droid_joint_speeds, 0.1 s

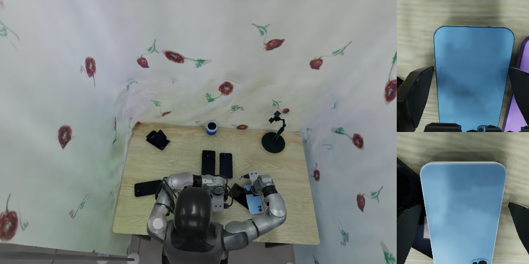R joints -61 -70 55 15 89 70 -2, 249 -269 20, 8 1 -100, 20 -98 1, 81. L joints -98 6 -97 22 -7 -6 -71, 187 -84 34, -20 -1 -98, -8 100 0, 70. Camera -86 -6 1206, 48 3 -87, 9 -100 1

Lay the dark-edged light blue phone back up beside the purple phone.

[0.00, 0.00, 0.00, 0.00, 0.00, 0.00, 0.00, 0.00, 0.07, -0.08, -0.04, 0.12, 0.07, -0.08, 0.06, 0.64]
